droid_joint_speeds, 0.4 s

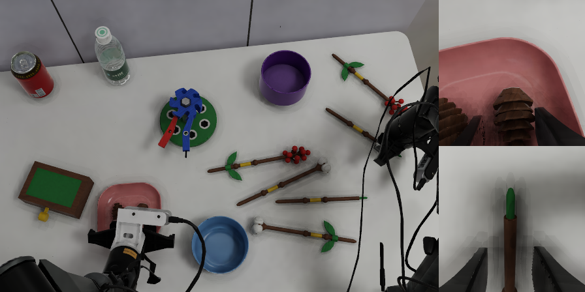R joints -20 117 -68 14 41 104, 356 -405 21, 9 12 -99, -71 70 2, 31. L joints -56 106 -18 -53 -42 10, 250 138 30, 70 -11 -71, -18 -98 -2, 37. Camera 17 -1 1018, 35 -4 -94, -12 -99 0

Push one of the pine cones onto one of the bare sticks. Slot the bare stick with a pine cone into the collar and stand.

[0.01, 0.05, 0.01, 0.02, -0.06, -0.02, 0.72, 0.05, 0.10, -0.04, 0.11, -0.03, -0.07, 0.66]
